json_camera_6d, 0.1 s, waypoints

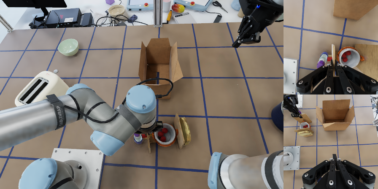R 363 -192 609, -18 47 87, 8 -87 49, 0. L 23 160 674, 8 49 87, 99 -14 -1, 7. Camera 775, -8 -49 -87
{"right": {"position": [0.363, -0.192, 0.609], "rotation": [-0.981, -0.157, -0.115, 0.082, -0.870, 0.486], "gripper": 0.000}, "left": {"position": [0.023, 0.160, 0.674], "rotation": [-0.114, -0.863, 0.493, 0.990, -0.138, -0.013], "gripper": 0.007}}

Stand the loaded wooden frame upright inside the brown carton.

{"right": {"position": [0.363, -0.192, 0.609], "rotation": [-0.982, -0.158, -0.106, 0.087, -0.868, 0.490], "gripper": 0.000}, "left": {"position": [0.021, 0.150, 0.654], "rotation": [-0.115, -0.860, 0.497, 0.990, -0.138, -0.010], "gripper": 0.000}}
